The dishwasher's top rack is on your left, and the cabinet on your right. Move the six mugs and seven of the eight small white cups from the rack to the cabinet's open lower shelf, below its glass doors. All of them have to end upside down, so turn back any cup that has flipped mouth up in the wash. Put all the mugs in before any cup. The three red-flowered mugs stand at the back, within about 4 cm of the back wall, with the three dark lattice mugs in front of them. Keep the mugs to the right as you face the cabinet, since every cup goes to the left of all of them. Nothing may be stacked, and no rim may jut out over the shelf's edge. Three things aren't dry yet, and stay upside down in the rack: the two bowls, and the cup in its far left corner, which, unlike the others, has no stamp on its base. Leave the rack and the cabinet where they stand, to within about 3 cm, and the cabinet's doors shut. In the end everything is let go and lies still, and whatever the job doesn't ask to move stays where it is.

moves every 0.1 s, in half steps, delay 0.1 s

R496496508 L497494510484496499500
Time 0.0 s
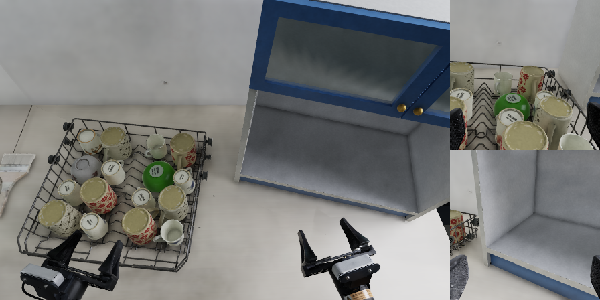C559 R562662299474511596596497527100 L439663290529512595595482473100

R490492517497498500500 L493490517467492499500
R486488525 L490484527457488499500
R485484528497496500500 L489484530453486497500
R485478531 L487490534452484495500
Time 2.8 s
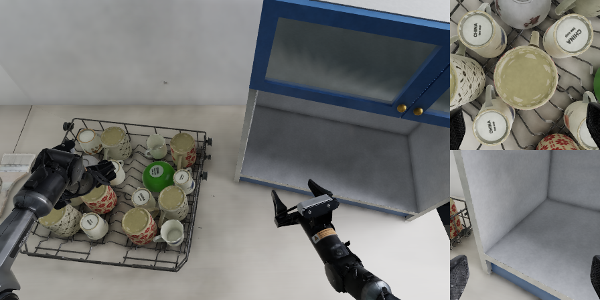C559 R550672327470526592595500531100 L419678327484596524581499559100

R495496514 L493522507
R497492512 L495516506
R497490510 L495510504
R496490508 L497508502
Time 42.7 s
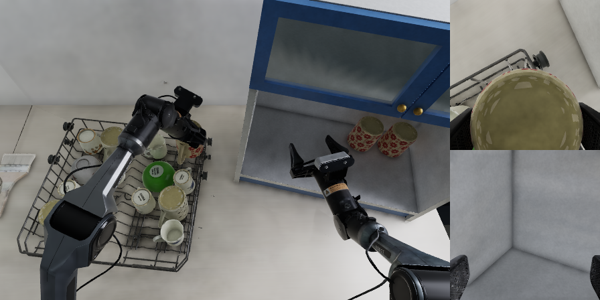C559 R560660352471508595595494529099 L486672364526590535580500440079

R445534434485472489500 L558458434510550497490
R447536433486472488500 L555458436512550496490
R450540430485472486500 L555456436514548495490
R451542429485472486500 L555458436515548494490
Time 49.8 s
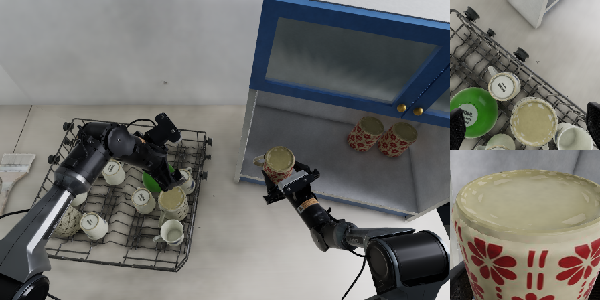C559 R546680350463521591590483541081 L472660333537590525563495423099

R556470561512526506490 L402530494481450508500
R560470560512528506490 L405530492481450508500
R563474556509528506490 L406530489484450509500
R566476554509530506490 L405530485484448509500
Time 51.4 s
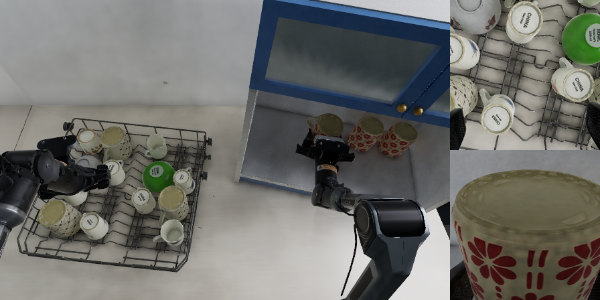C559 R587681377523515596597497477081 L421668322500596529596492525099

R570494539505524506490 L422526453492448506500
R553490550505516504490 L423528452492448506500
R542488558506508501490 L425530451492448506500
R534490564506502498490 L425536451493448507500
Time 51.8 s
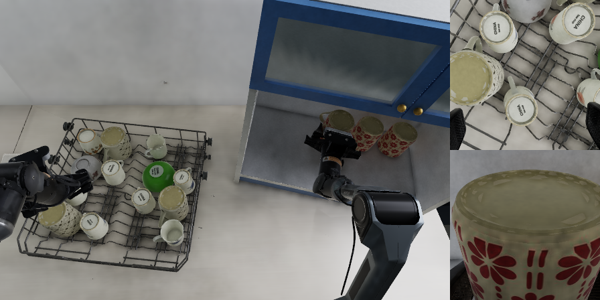C559 R597683386533516593594501467081 L408671315490596526583494555099

R530490565505500496490 L428540451493450507500
R521488546505500496490 L446532463495464506500
R510500525500498497490 L460538479494478505500
R503510508499498498490 L469542491494488505500
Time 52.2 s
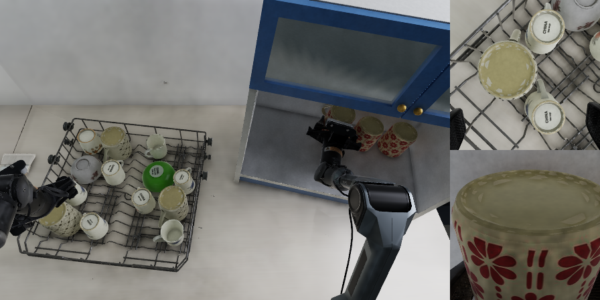C559 R599686392533517593594501466081 L401674311484596524572495569099

R501516502497498500490 L472546495494490505500
R503512500497498500490 L474548494491492504500
R503502500 L478540494491494504500
R503496500500498500490 L483532490491496504500
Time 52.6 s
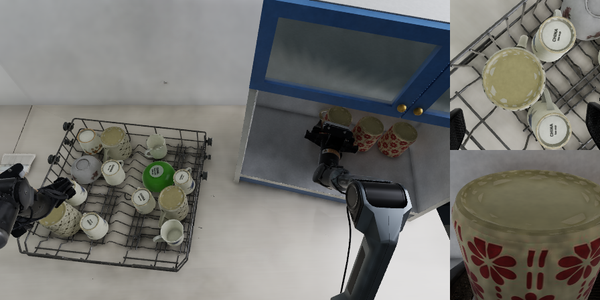C559 R599692392532522592594499467081 L399679312482595524569495572099

R503496500 L487524489490498503500
R503498500500498500490 L489522488490498503500
R503500500 L491520487490498503500
R503500500500498500490 L491518487490498503500
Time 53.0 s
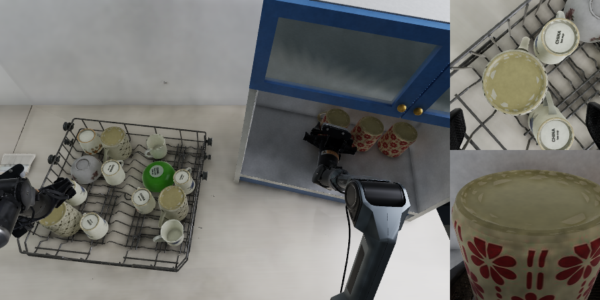C559 R598695391532524592595499467081 L398679313482595524569495572099

R504496499 L491518487491498501500
R504494499 L493516487491500501500
R506494501 L495512489494500502500
R504494499 L497506492
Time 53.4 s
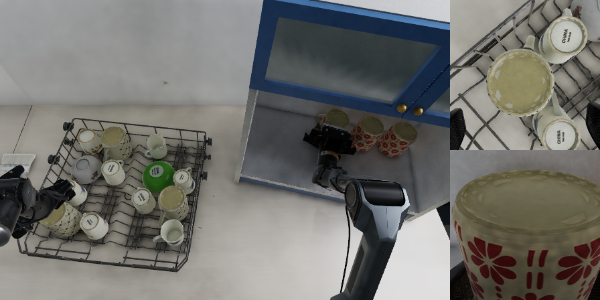C559 R598695392532524592595499468081 L397681312481596521569498572099

R504494499 L499502496
R504494499
R504496499
R504496499
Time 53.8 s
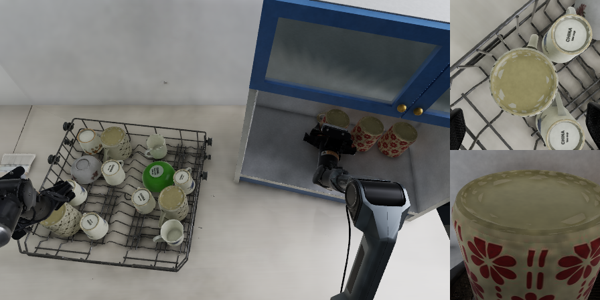C559 R599695392531524592595499468081 L397681311480596521569499572099

R502496499
R500496500
hold
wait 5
R500498500500500500515 L493524507500500503500
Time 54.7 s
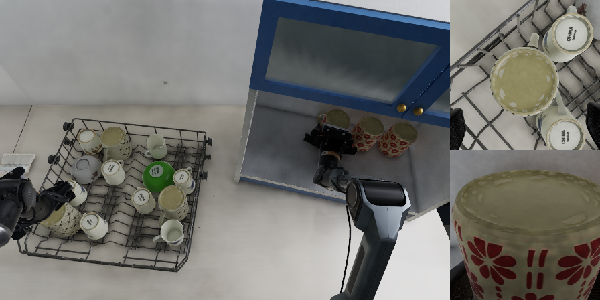C559 R599695392531523592595499468083 L397682311480596520569499573099

R500498500500500500515 L488546514499500506500
R500498500498500501511 L484564519502500506500
R498512497494500502500 L483568524505500506500
R492514479491500501500 L483564524506502505500
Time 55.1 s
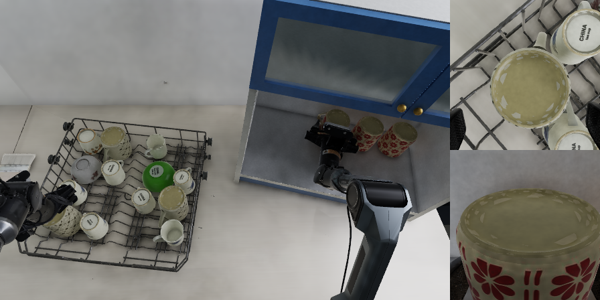C559 R599692392532520593595500468095 L395691312478596517568502573099

R486510463492500503500 L483558524505502504500
R480502441492500503500 L488540521
R471494429 L490524517
R459488429497496500500 L495510514
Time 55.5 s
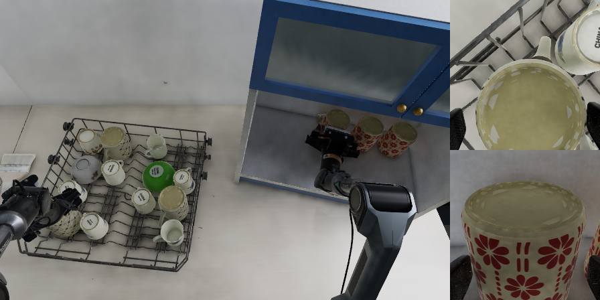C559 R597691384532524592595499468095 L393699314477596518569503572099

R450484435498494497500 L497504510
R437486444498490497505 L499502508
R429488453496488495505 L497502507
R424490459494486492500 L497500507
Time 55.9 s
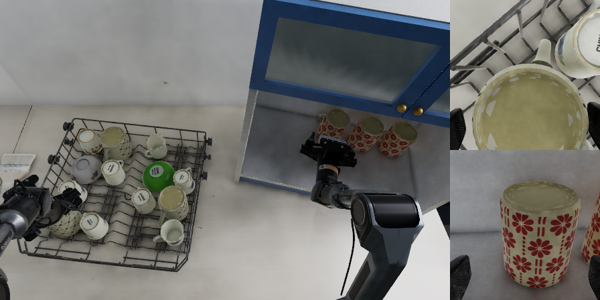C559 R588687375528523593596498472099 L393699314477595518569503573099

R420492461495484489500 L499500506
R422492460495484489500 L499500506504500499465
R424494459495484489500 L500502503502500499465
R424494456495484489500 L500500503502500499478
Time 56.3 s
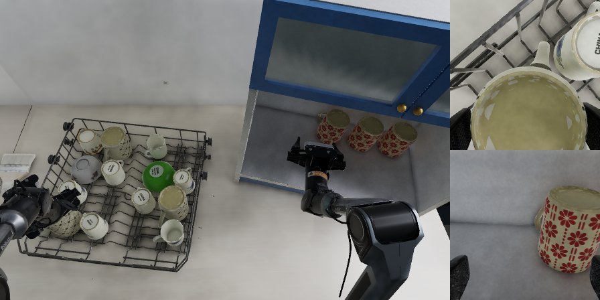C559 R575684369520523595598493481099 L393699315477595520569502573081

R426496452495482489500 L500500500500500500485
R428496451495482489500 L499476506503500500485
R430498447495482486500 L499452508506500501484
R434498446495482486500 L497424510507500503490
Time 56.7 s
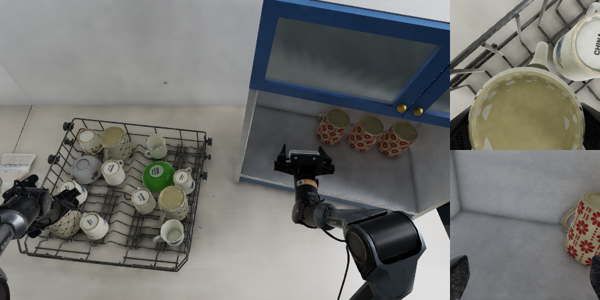C559 R563681362511523597599487492099 L393699315477595519569502572081

R439500446495482486500 L496400518510502503490
R456502460496488491500 L496412518511502502490
R456504456496486491500 L498410514510502503490
R453502448496484488500 L500406507507500503490
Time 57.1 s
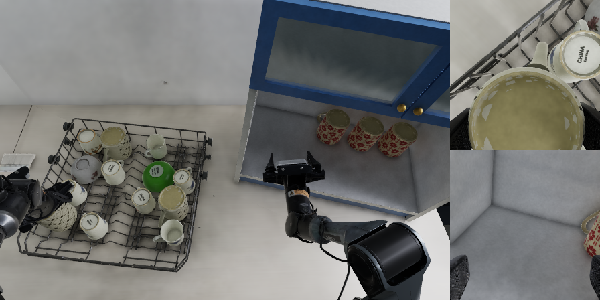C559 R554680355504523597598482500099 L392688316476595521569501573081

R446502435497480485500 L517404517508502501490
R444502432496478484500 L534408530512502499490
R449504429497478482500 L556426544514504499490
R451504429497478482500 L570438553516506498490
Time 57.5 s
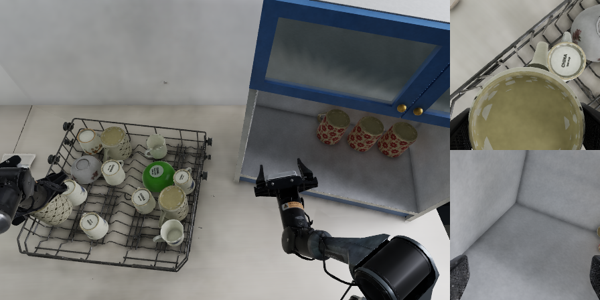C559 R544678345493523597596475513099 L395677319476594523569500572081

R455506427498476484500 L577450556518504497490
R456504426500476483500 L576456554518504497490
R456500426501474484500 L578462550518502497490
R456498426503472483500 L578462547518502497490
